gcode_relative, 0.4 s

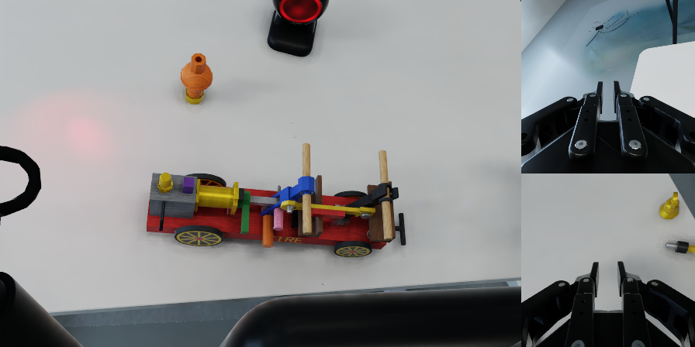R 398 -426 130, 48 6 -87, -39 -88 -27, 24. L 375 494 302, 75 51 -42, 32 -83 -45, 15. Camera 3 197 883, 41 -18 -89, -9 -98 16

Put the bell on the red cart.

T1 G91 G1 X26.8 Y-77.1 Z-15.7 A-12.6 B1.5 C-5.5 S25.6
T2 G91 G1 X0.0 Y0.0 Z0.0 A0.0 B0.0 C0.0 S15.3
